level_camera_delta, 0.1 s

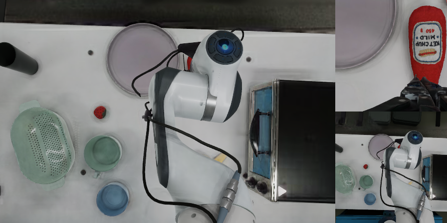R 104 900 136, 0 100 0, 99 0 10, 0. Camera 1054, 1 100 4, 100 -1 0

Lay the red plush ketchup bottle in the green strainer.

R504503503500499501540
